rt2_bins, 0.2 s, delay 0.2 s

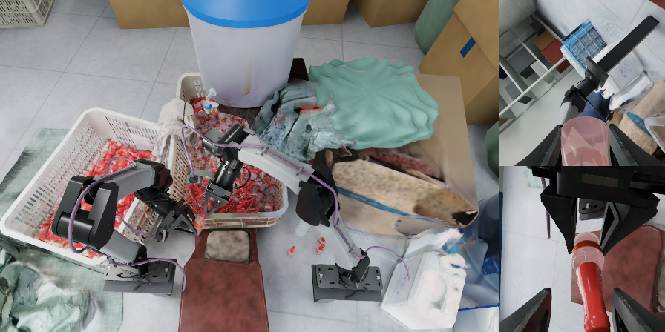R 144 107 551, -65 43 -62, 71 6 -70, 41. L 97 149 497, -48 -79 -39, 67 -5 -74, 29. Camera -164 -1 1324, 50 0 -86, 3 -100 2

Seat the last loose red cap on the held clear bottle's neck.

0 128 128 127 128 128 128 140 128 128 128 128 128 128 255
